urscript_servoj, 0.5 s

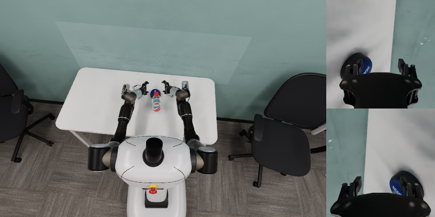R joints 35 -1 -7 -65 105 19 -46, 649 -44 89, 67 49 -56, -57 -14 -81, 67. L joints -27 -2 6 -71 -92 24 39, 639 86 89, 74 -39 -54, 56 -8 82, 67. Camera -185 -29 1203, 50 -1 -87, 1 -100 2
servoj([0.6139, -0.0145, -0.1247, -1.1258, 1.8279, 0.3378, -0.7999]) # right
rq_move(0) # right
servoj([-0.4651, -0.0425, 0.1003, -1.2360, -1.6085, 0.4144, 0.6807]) # left
rq_move(0) # left

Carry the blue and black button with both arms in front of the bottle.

servoj([0.6204, 0.0123, -0.1782, -1.0858, 1.8657, 0.3127, -0.7520]) # right
servoj([-0.4725, -0.0052, 0.1602, -1.1961, -1.6508, 0.3722, 0.6379]) # left
